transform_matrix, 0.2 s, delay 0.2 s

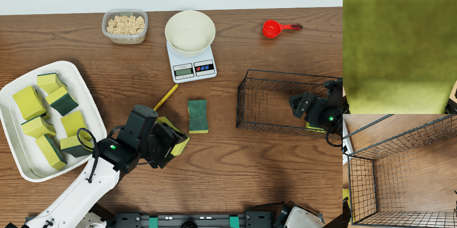R 310 -318 160, 64 23 -73, -19 -88 -44, 90. L 212 38 134, 21 -63 -74, 64 -48 60, 51. Camera 17 26 915, 34 3 -94, -1 -100 -4
right matrix: 0.744 -0.189 0.640 0.310 -0.423 -0.876 0.232 -0.318 0.517 -0.444 -0.732 0.160; gripper: 0.090
left matrix: 0.738 0.641 0.213 0.212 0.604 -0.485 -0.633 0.038 -0.302 0.596 -0.744 0.134; gripper: 0.051

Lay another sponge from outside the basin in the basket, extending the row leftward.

right matrix: 0.694 -0.005 0.720 0.284 -0.643 -0.455 0.616 -0.185 0.325 -0.890 -0.319 0.200
left matrix: 0.955 0.265 0.135 0.211 0.203 -0.248 -0.947 0.008 -0.218 0.932 -0.290 0.194; gripper: 0.048
